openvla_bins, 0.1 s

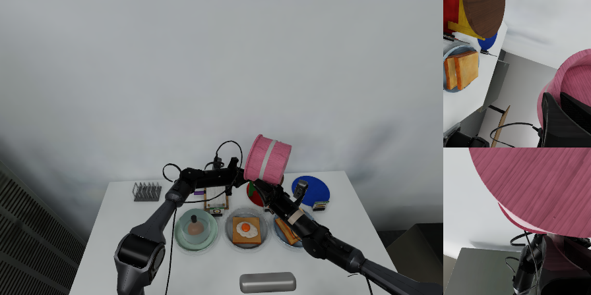R 114 113 725, -62 -58 52, 6 64 77, 10. L 98 98 827, 93 -2 37, 15 -89 -43, 11. Camera 959, -2 -70 -71

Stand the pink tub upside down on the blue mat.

128 128 128 128 128 128 0 128 128 128 128 128 128 66
